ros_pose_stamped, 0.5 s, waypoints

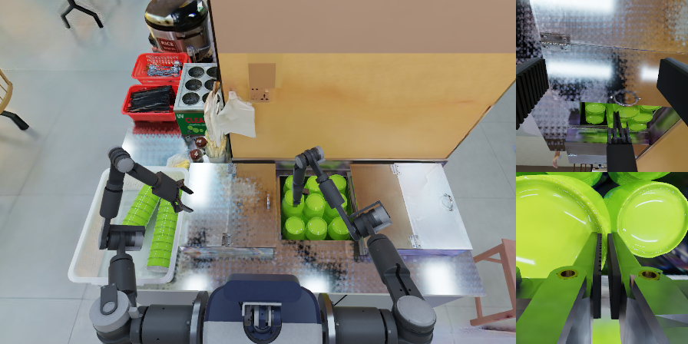R 564 -151 91, -4 -2 -100, -100 -1 4, 4. L 467 290 292, 4 -47 -88, 99 10 0, 74. Camera -91 -2 1390, 54 2 -84, 1 -100 -1
right_pose: {position: {x: 0.5642, y: -0.1507, z: 0.0905}, orientation: {x: 0.709, y: -0.705, z: -0.008, w: 0.022}}
right_gripper: {position: 0.0041}
left_pose: {position: {x: 0.4669, y: 0.2903, z: 0.2924}, orientation: {x: 0.651, y: 0.720, z: -0.164, w: 0.178}}
left_gripper: {position: 0.0739}

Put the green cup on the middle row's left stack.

right_pose: {position: {x: 0.5647, y: -0.1512, z: 0.0670}, orientation: {x: 0.709, y: -0.705, z: -0.006, w: 0.024}}
right_gripper: {position: 0.0000}
left_pose: {position: {x: 0.4666, y: 0.2898, z: 0.2901}, orientation: {x: 0.651, y: 0.720, z: -0.165, w: 0.177}}
left_gripper: {position: 0.0748}
